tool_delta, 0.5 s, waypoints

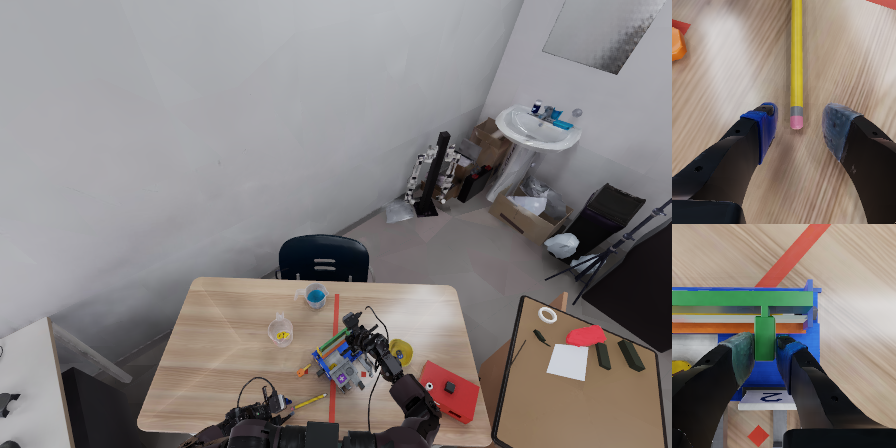R 61 1119 453, -38 79 48, 78 -1 62, 12. L -142 1211 238, 75 58 30, 36 1 -93, 28. Camera 1238, 1 74 67, 100 -1 0

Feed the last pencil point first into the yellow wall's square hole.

R500500500500500500488 L495500519500502500472
